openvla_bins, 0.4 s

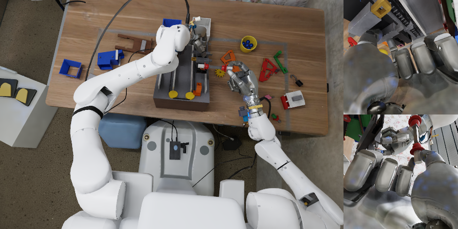R 213 -171 776, -89 -35 -30, -14 83 -55, 12, tips -56 -150 233, -55 -171 234, -29 -143 139, -8 -144 134, 11 -149 126. L 135 -262 895, 20 52 83, 1 -85 53, 13, tips -60 156 217, -60 177 219, -33 153 124, -12 156 120, 8 161 112. Camera 1037, 0 -20 -98

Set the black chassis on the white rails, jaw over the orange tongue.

109 137 150 128 128 128 0 128 128 128 128 128 128 128 128 128 128 128 128 128 128 128 129 129 128 127 128 128 0 128 128 128 128 128 128 128 128 128 128 128 128 128 128 128
